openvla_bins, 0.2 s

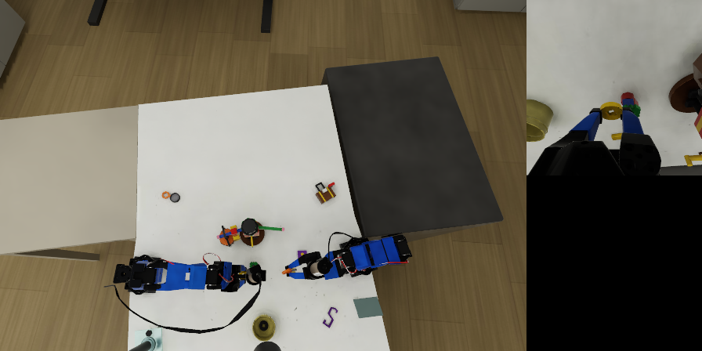R 77 266 754, -85 33 41, -19 -92 35, 9. L -58 277 788, 39 31 87, 3 -94 33, 24. Camera 894, -1 -33 -94

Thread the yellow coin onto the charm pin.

129 135 124 128 123 119 0 138 121 128 128 126 124 31
